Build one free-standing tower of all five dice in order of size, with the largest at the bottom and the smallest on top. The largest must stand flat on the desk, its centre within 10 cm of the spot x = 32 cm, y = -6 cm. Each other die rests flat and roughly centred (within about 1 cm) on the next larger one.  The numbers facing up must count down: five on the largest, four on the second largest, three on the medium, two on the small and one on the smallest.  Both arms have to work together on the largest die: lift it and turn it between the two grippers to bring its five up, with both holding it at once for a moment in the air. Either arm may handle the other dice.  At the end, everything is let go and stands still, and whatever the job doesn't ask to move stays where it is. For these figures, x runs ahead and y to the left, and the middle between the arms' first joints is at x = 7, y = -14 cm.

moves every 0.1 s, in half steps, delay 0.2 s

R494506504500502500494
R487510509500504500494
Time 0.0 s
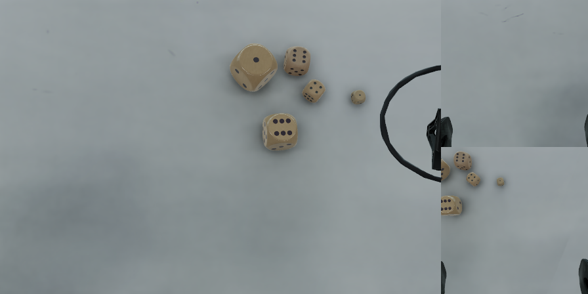C572 R588667306502588548600498499098 L416668310499588547600500502098

R474524520500512500500
R461532531502518500500
R455540538504524500500
R456538545508530501500
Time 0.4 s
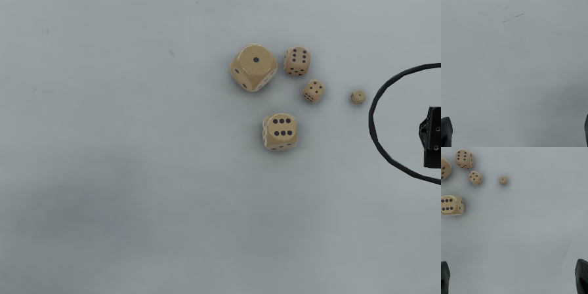C572 R584670307502589546600499498093 L416668310499588547600500502098

R460538549510534501500
R460538553510536501500
R459542555508536501500
R459542555506536498500
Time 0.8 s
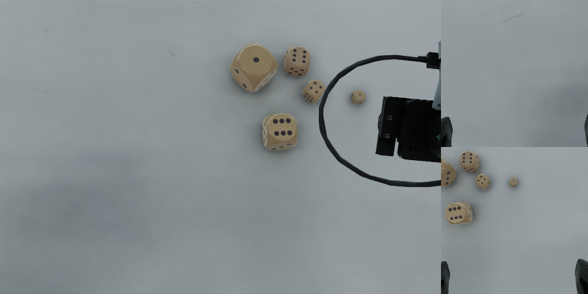C572 R575678312506589546600499490093 L416668310499588547600500502098

R460542553508536499500
R460542553508536499500
R458544551508536499500
R458544551508536499500
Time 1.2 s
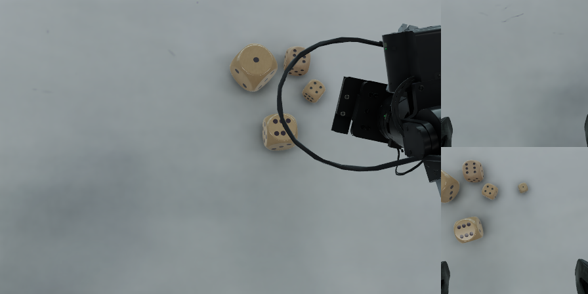C572 R565686319511588545598498478093 L416668310499588547600500502098

R458544549508536499500
R458542549508534499500
R458538551510534499500
R453532554510534499500
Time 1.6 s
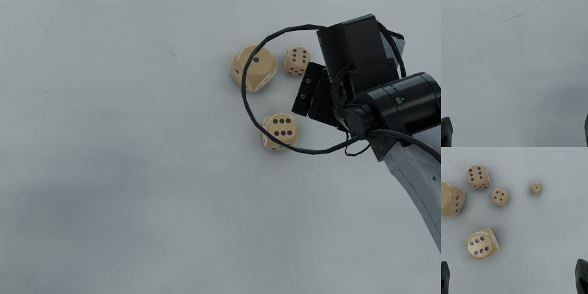C572 R556695326518589543594498466093 L416668310499588547600500502098

R451526556512534499500
R451526554512532499500
R454530550512532499500
R456532549510532499500
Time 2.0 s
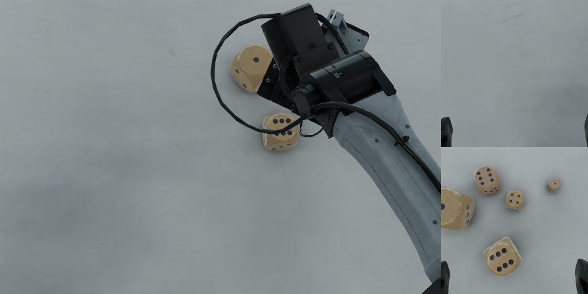C572 R547704333524588541589497454093 L416668310499588547600500502098

R456534549508532497500
R454534546508532497500
R459536539506530495500
R465534531504528494500
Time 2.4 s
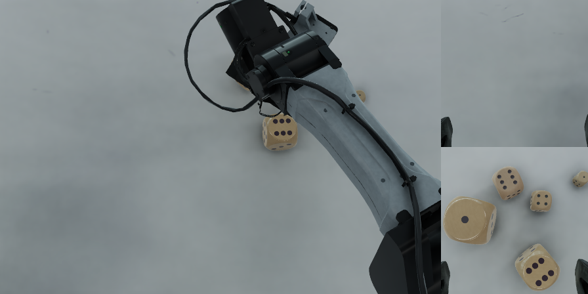C572 R537711342528588540582500443093 L416668310499588547600500502098

R478524522503524492500
R486520519503520492500
R493516511501518492500
R495514510501516492500
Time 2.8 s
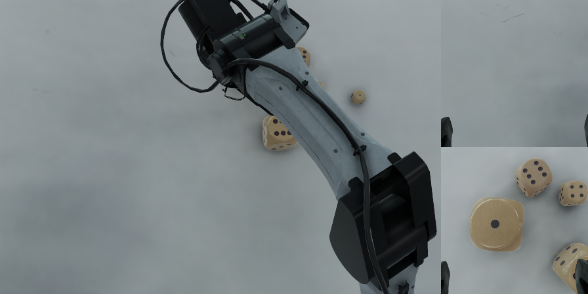C572 R529717348531587539576502435093 L416668310499588547600500502098

R495514508499512490500
R498512504499510490500
R500510502499508490500
R502510500499508490500
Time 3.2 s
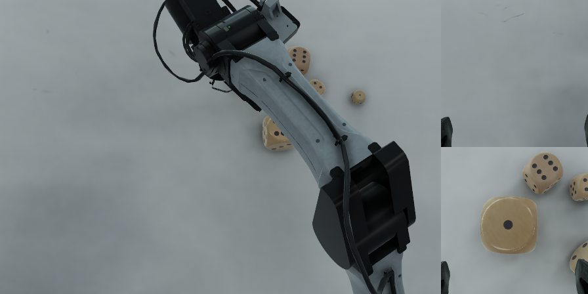C572 R526719351532587537571503430093 L416668310499588547600500502098

R502510504499508490500
R502512504499508490500
R504510500499506490500
R508508497497506488500
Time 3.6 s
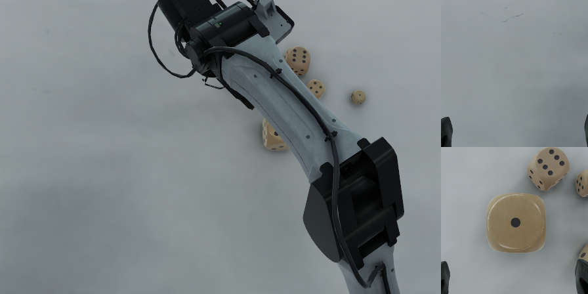C572 R524720352533587537569504428093 L416668310499588547600500502098

R510504495497504490500
R510502497499502490500
R513504493499502490500
R513504493499502490500
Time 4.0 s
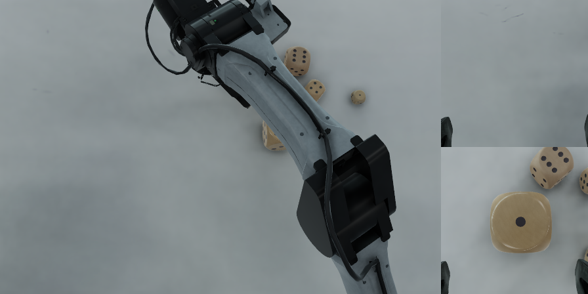C572 R523721353534587536568504427093 L416668310499588547600500502098

R510504495497502490500
R508506495497502492500
R504504498
hold
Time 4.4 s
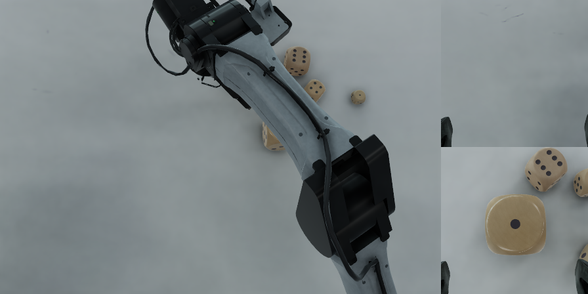C572 R524721352537586535568501426093 L416668310499588547600500502098

R498494502
R496494504
R498498502
hold
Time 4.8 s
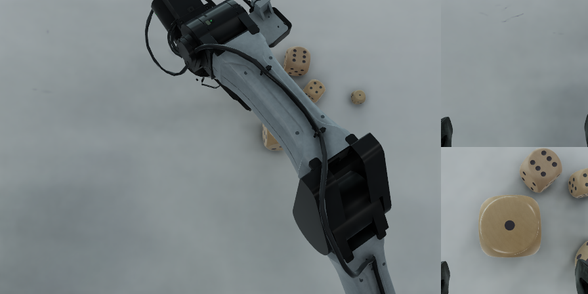C572 R525722352539586534567499426093 L416668310499588547600500502098

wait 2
R505516508
R513532515500498502500
R520550522
R524564522
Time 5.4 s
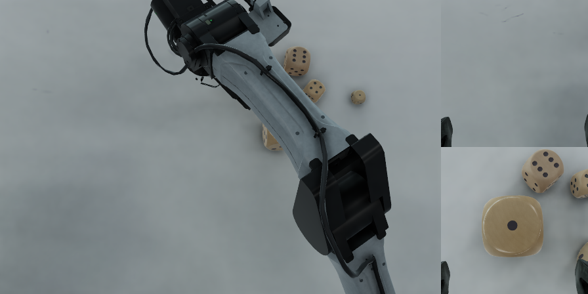C572 R524722353538585535567500426093 L416668310499588547600500502098

R526560530
R524560530
R516556525
R512552519
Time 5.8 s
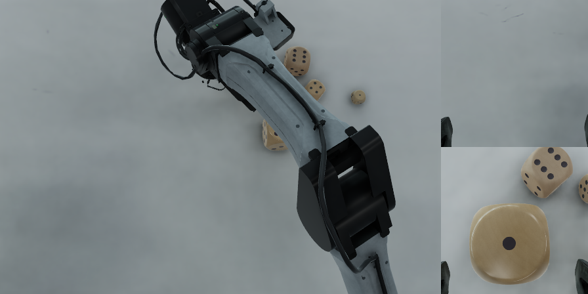C572 R528730355539585535567500426093 L416668310499588547600500502098

R507538515
R505528510
R505520506
R506518502
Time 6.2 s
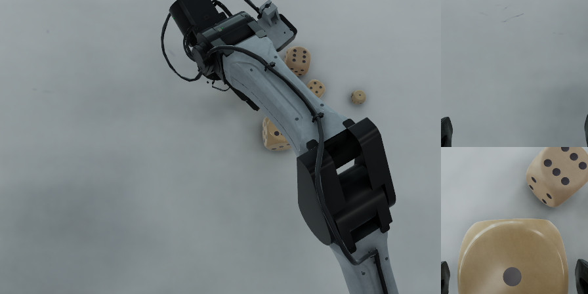C572 R530735358539585535567500426093 L416668310499588547600500502098

R506518498494496500500
R506518498494496500500
R506518496494498500460
R506516496494498500460
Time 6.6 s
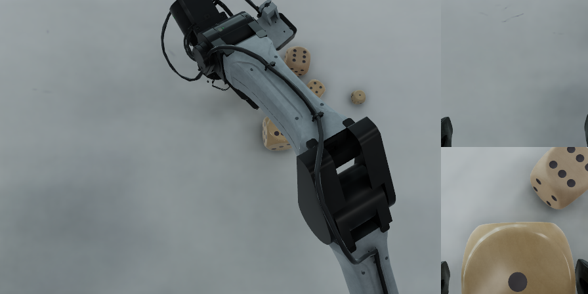C572 R530736358538585536567501426093 L416668310499588547600500502098

R504510498496498502460
R500508498498498502460
R500508498498500502460
R500508496498500502460
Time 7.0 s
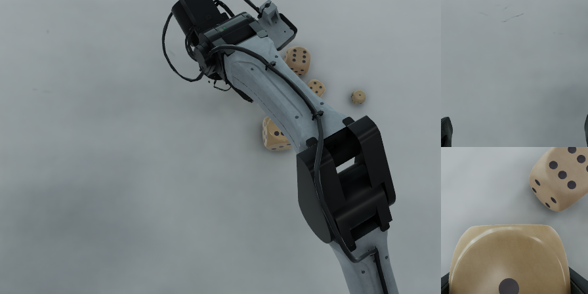C572 R530737358539585536568499427060 L416668310499588547600500502098

R500498496
R500490496
R498474494
R497456492500498500490
R488444479506488496490 L508504501498504498494
R477432466511478493490 L516508501498508496494
R470422451519468489490 L540520501495520488500
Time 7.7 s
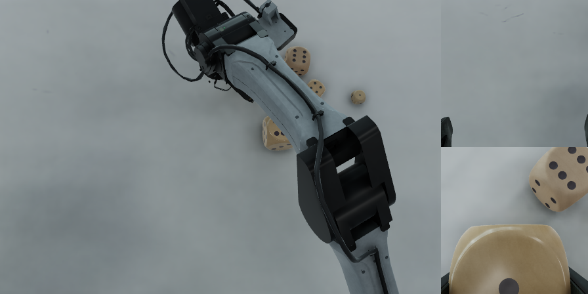C572 R530737358539585535569499427060 L416668310499588547600500502097

R454414448527462488490 L560532503493530481500
R445406457537458489490 L578540502492540475500
R442400471543458489490 L584542503492544473500
R445398480549458492490 L588540507492546471500
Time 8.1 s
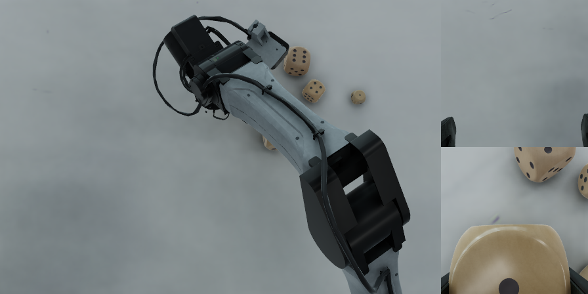C572 R528736346539583540579492439060 L421671310507589545600496494093

R447396482551460492490 L590538507494546469500
R447398480551460492490 L590536507494546469500
R443398479551460494490 L592536505495546467500
R443402479548460496490 L592534505495546467500
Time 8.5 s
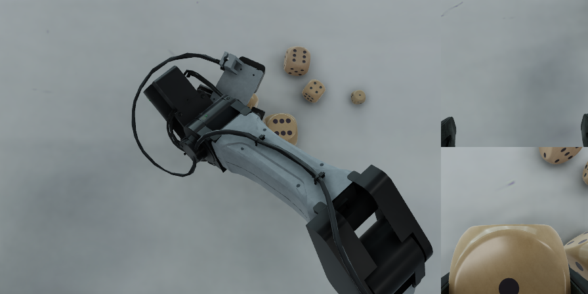C572 R522733335532576557591491460060 L434677309526590536595482474093

R444402477548462496490 L592534503495546467500
R442404475548462496490 L590534501493546467500
R440404473548462498490 L590534499493546465500
R440406469548462500490 L590532499493546465500
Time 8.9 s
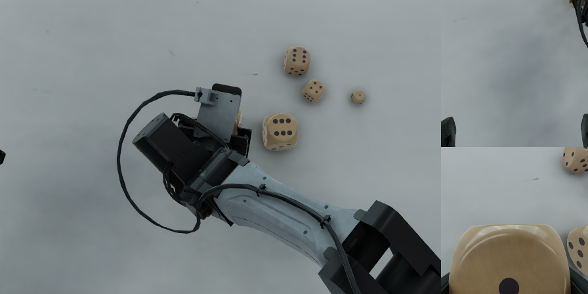C572 R517730327522566572598488482060 L447683309544586524584469456093

R440406469548462502490 L591532497493546465500
R438406469548462502490 L591530495493546465500
R436406467548462504490 L589530493493546463500
R437406465546462506490 L589530491491544463500
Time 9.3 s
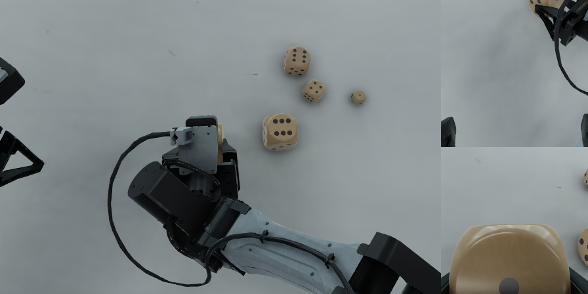C572 R511728317507556583598480505060 L459689309559580508567456441093

R437406463546464508490 L587530491491544463500
R437406463543466510490 L585526491491542463500
R440408467541468511490 L579518494493538465500
R450410476535476515490 L562502497496530470500
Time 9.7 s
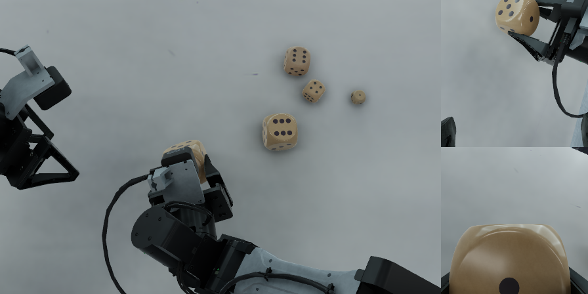C572 R506728309491546589592470525060 L472696307569572489546445431093

R455412480533480519490 L554494496498526472500
R459412485528484520490 L545490494496522476500
R461416483526486522490 L541492491492518479500
R465420487522488522490 L535494489489516481500
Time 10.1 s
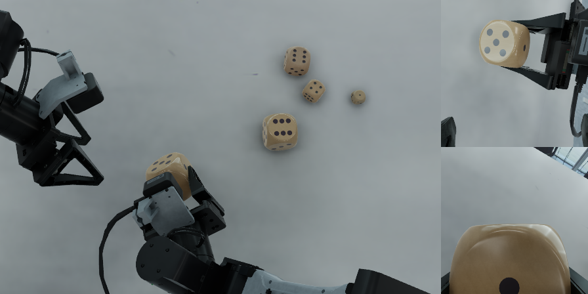C572 R501727304478538590585462537060 L480700307573564477529440425093

R469422487520490524490 L531492486489514483500
R473426492516492523490 L525490488491510485500
R471430490516492523490 L525490488491510485500
R469430487514492523490 L525490490489510485500
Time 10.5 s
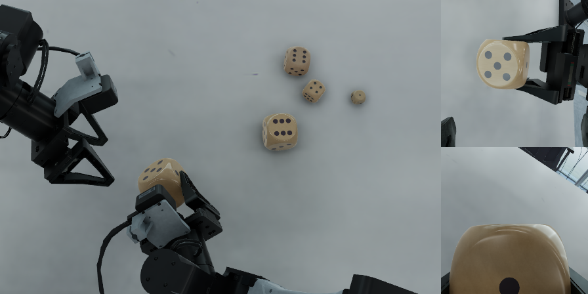C572 R499725301472533590581458541060 L484702307574560470519439424093

R469432485514490523490 L527492490489510485500
R473436490512494523490 L521492490489506487500
R476436494510496525490 L515488487489504491500
R478436498510498527490 L511484489491502491500
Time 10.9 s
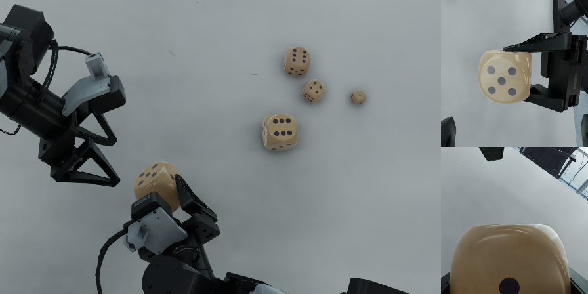C572 R498724300469531590579456543060 L486703307574558466514438423093

R478438498508498527490 L509484489489500493500
R480440498508498527490 L511486489489500493500
R480440498508498525490 L511486491489500493500
R482444499506498523490 L509488493491500493500
